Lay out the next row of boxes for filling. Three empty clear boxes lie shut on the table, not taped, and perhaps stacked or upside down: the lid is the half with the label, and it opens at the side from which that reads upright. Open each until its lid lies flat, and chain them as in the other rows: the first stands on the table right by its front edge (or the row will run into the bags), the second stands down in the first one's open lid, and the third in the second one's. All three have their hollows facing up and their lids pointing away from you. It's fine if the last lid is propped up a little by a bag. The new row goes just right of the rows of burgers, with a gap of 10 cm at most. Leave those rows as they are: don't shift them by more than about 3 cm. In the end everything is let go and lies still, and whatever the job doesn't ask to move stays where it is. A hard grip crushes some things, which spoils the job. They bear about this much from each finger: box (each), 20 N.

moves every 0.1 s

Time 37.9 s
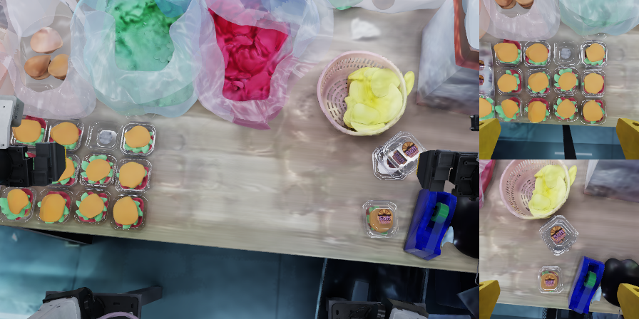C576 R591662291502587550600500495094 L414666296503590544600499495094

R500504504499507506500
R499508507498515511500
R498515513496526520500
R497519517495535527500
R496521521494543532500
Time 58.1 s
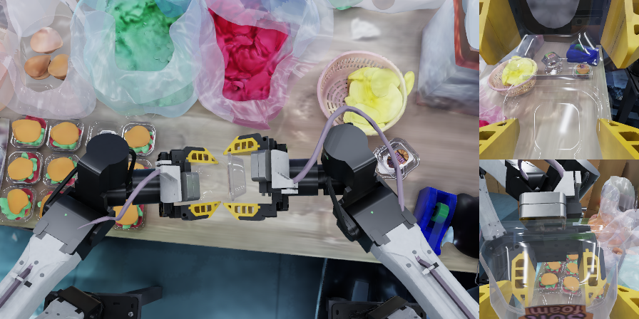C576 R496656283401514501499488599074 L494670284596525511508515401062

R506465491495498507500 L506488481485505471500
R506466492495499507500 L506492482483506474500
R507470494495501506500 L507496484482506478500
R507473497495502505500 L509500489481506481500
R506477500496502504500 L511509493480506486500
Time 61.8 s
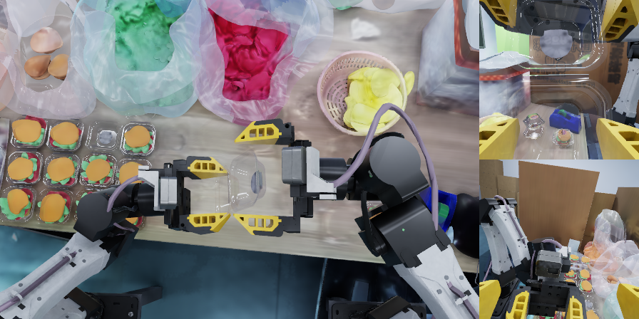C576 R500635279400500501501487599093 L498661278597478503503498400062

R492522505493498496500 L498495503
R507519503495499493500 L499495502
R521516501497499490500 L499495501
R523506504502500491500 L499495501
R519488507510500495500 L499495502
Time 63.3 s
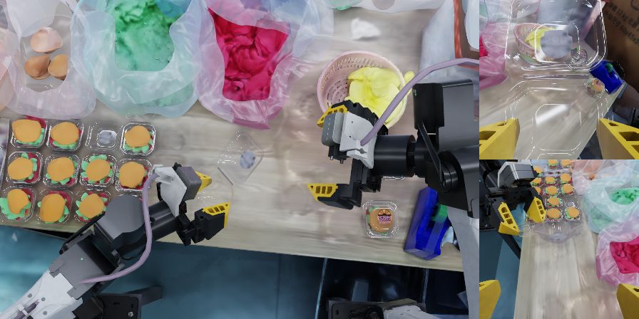C576 R533655293423560520522496597093 L492684282580536547559464428062

R562556537493529472500 L457511498498475523500
R566556533491530473500 L453511495499477524500
R571553526490531473500 L453513495498477524500
R574551521490532473500 L455515496497477524500
R578548514489532473500 L465523500492474521500
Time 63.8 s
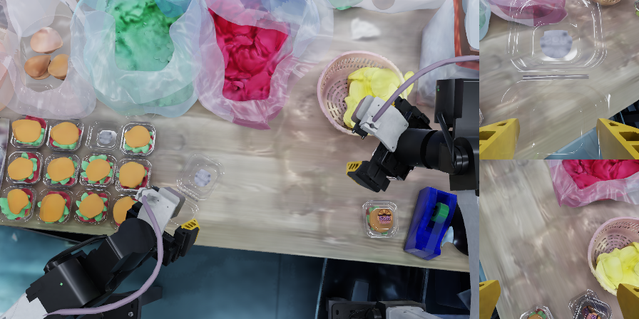C576 R559674303459584535555492583093 L472698275544570556585488448062

R580545508489532472500 L474530503489471517500
R579547505486530473500 L489537506487468511500
R577550503482529474500 L499543506486467507500
R558557506477521481500 L503535505490469503500
R540561508473514487500 L504527504494473501500
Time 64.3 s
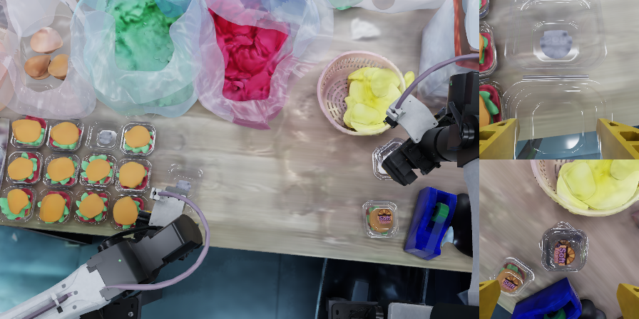C576 R585694305497598520576490564093 L467718274507588548598503480062

R521553507476507494500 L504511505499481498500
R513539509482505497500 L504500505502487497500
R508515507492503499500 L505494506503492496500
R506502506498503499500 L505493506503495497500
R505496503 L505494505503497498500
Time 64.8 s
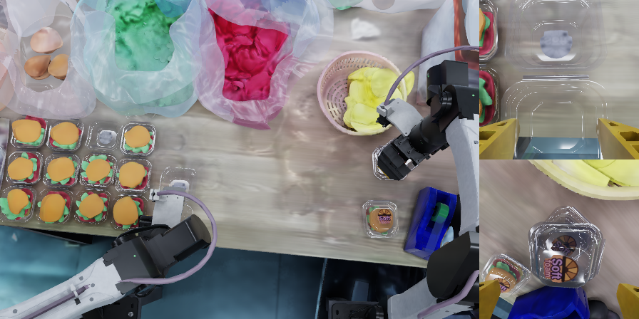C576 R589708307499600498578501563093 L467721274502588547600502492062

R504496503 L505494505503497499500
R504497502 L504496504502498499500
R504496502 L502498503
R504497501
R502500501
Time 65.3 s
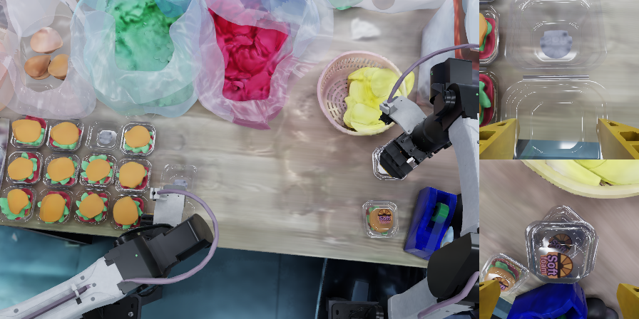C576 R590707307500600499579500562093 L468719275502587549600501494062

hold
hold
hold
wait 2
R500512502 L502510505
R499524503 L503521510
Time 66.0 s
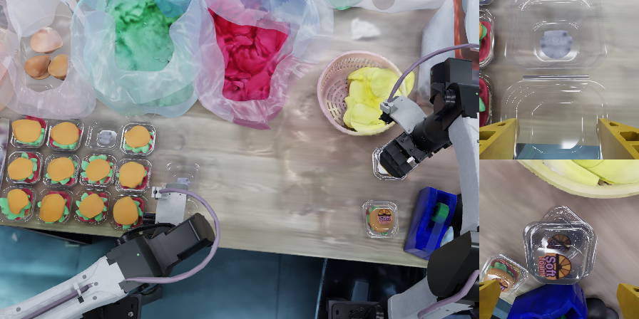C576 R590708309500600501579499561093 L470720277505586550600498494062

R499534501 L499529507
R498541493496500500500 L490535502497501505500
R498536491496500500500 L486534495496501506500
R498530491496500500500 L487530493496501505500
R498520492 L487522493496501505500
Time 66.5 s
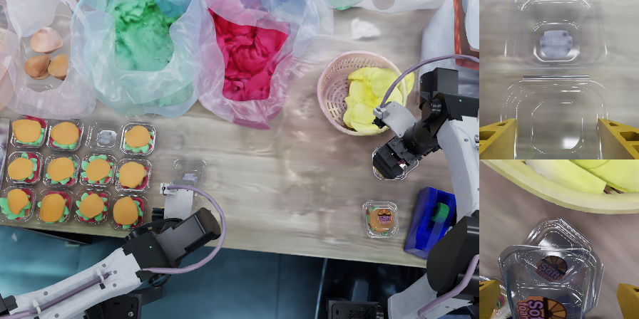C576 R590719309501600500579499561093 L472727280505586551600497494062

R498514493 L487516493496501504500
R498509493 L488513493497501504500
R498508494 L488513493497501504500
R498508494 L489512493497501504500
R498508494 L489512493497501504500
R498507495 L491509494497501503500
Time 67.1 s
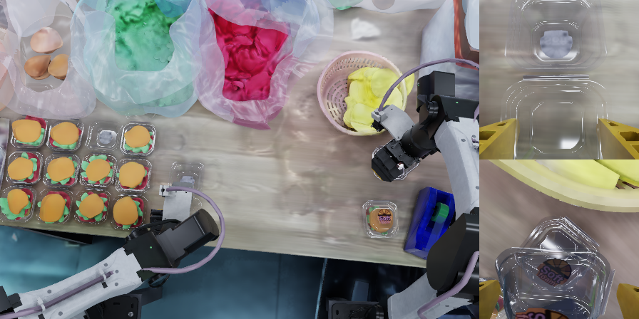C576 R590721308500600498580501561093 L470730279503586550600500494062

R498504497 L494506496
R499502499 L498503498
L500501498
hold
hold
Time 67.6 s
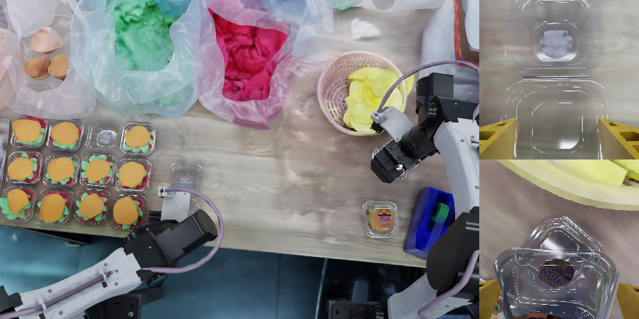C576 R590722308500600498580501561093 L469731278502587549600501493062

hold
R500500499500499501495 L500500500500500500529
R500500500500500501495 L499500500500500500529
R499500500501499500495 L499500500500500500514
R499499500501499500495
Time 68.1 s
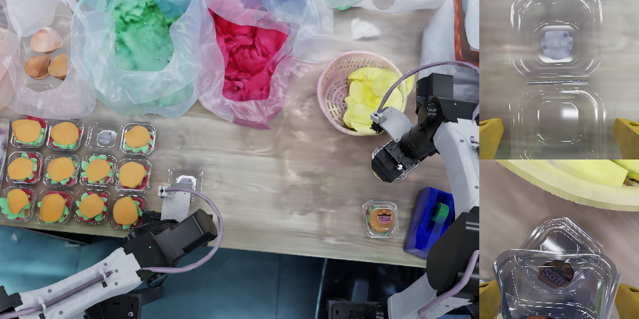C576 R590722308500600498580501561087 L469731278502587549600501493090

R499499499500500500495
R500497500500500500495
R500497500501500500495
R500497501501500500495
R500497500500500500495
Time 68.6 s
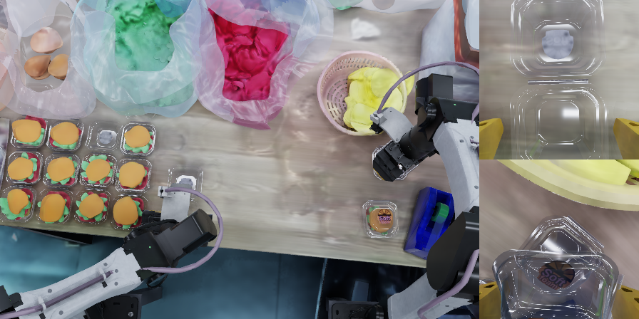C576 R590722308500600498580501561077 L469731278502587549600501493090

R499498500
R500498502
R500498502
R500498502
R500498502
R500498502
R500498502
R500498501
R501498502
R501498502
R500498501
hold
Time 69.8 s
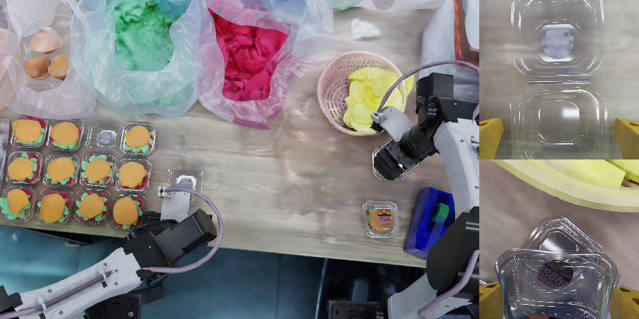C576 R590722308500600498580501561075 L469731278502587549600501493090

hold
hold
R500500500501500500495
R500500500501500500495
R500500500500500500495
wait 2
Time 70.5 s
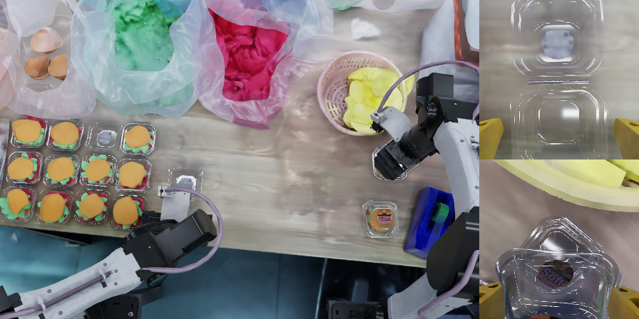C576 R590722308500600498580501561073 L469731278502587549600501493090

R500486501500500500508 L501486497
R500472501 L503471495
R485462504502504500500 L507454493496507497500
R470459507504508500500 L516441496492514493500
R445474503503514500500 L521451497486529488500
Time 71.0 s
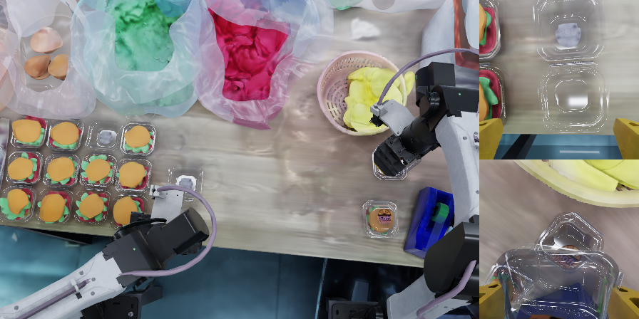C576 R584711308500600497581502558073 L466719274503591540599503487090

R430489501503520500500 L524467500482541485500
R424501492501525500500 L524473499485552481500
R425506486501528500500 L528469498489558475500
R428509478500530501500 L530456500500560468500
R430511472499531500500 L531445503510560462500
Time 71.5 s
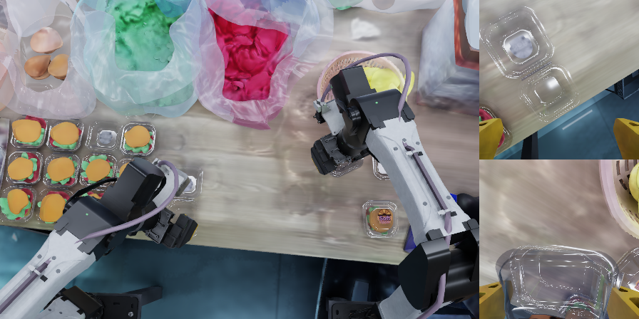C576 R552711305501600499592499539073 L468710277539591513577475441090

R435516466499531500500 L526435506521556459500
R437521464500531500500 L521427508530553457500
R457534470498526500500 L515423509537546458500
R473544478498521500500 L511421508542540459500
R491545486497514499500 L508429506540531465500
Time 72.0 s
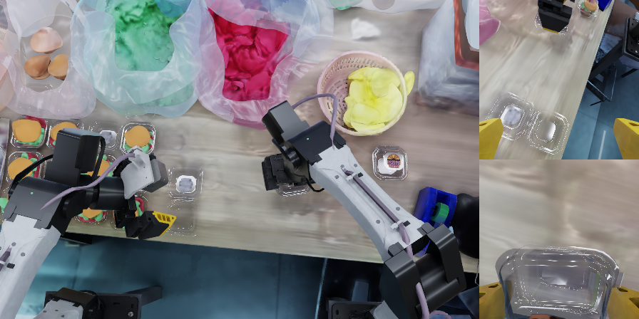C576 R531721297499600503599501514073 L469689282580560506525477406090

R501543488496509498500 L505437504536524470500
R503538489495505497500 L506454501525516479500
R503535488495502497500 L507467499516511486500
R503527489495501497500 L507476499509507491500
R502520490496500497500 L505480501507505493500
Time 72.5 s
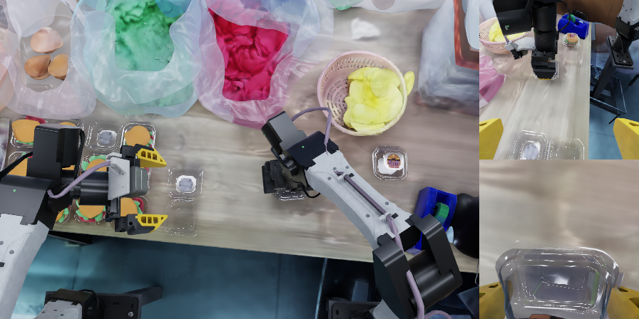C576 R531730296499600502600501508073 L470680283590543505508495400090

R501515491496500498500 L504481501505503494500
R501515491496500498500 L504482502504503495500
R502514491496500498500 L503487501502502496500
R501514491496500498500 L502493501
R501512493497500498500
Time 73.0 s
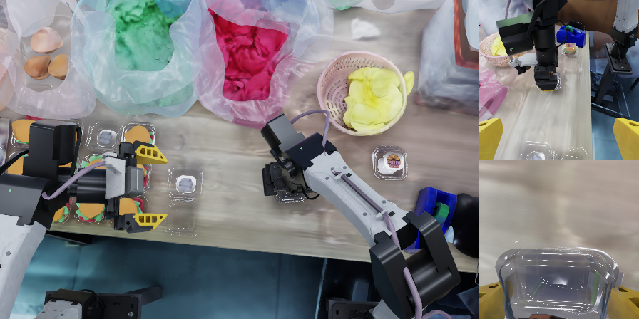C576 R531732295500600500600499508073 L471675283593538504505499400090

R500507496
R500503498
L500502501
L500502501
hold
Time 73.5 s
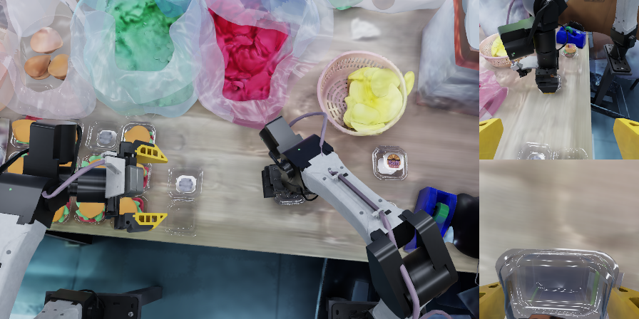C576 R531733294501600499600499508073 L471675283593537504504499400090

hold
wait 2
R500500500500500500522
R500500500500500500522
R500500500500500500511
hold
